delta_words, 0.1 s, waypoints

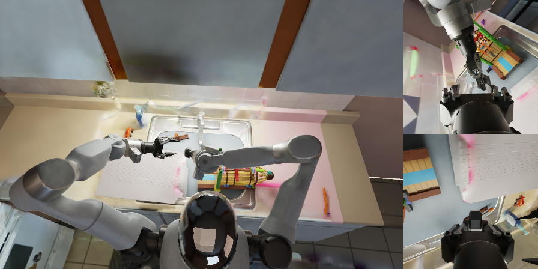R -61 1067 551, -33 77 55, -90 -43 6, 27. L -110 977 527, 80 52 29, -29 77 -57, 64. Camera 1228, 1 85 52, 100 -1 0

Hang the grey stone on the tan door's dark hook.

R away 1 tipaway 0 close 27 L right 2 down 22 away 6 tipnear 12 ccw 1 tipleft 1 open 1
